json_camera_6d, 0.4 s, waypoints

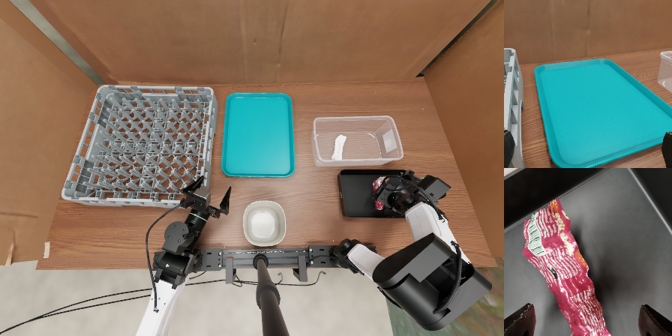R 500 99 741, 27 -6 96, 84 50 -21, 65. L -116 53 631, 38 -83 40, 92 34 -17, 94. Camera 790, -1 -33 -95
{"right": {"position": [0.500, 0.099, 0.741], "rotation": [0.467, -0.864, -0.187, 0.840, 0.500, -0.210], "gripper": 0.065}, "left": {"position": [-0.116, 0.053, 0.631], "rotation": [-0.005, -0.434, -0.901, 0.924, 0.342, -0.170], "gripper": 0.094}}

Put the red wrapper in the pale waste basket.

{"right": {"position": [0.495, 0.108, 0.775], "rotation": [0.469, -0.869, -0.157, 0.852, 0.492, -0.180], "gripper": 0.064}, "left": {"position": [-0.116, 0.053, 0.631], "rotation": [-0.005, -0.433, -0.901, 0.924, 0.342, -0.169], "gripper": 0.094}}
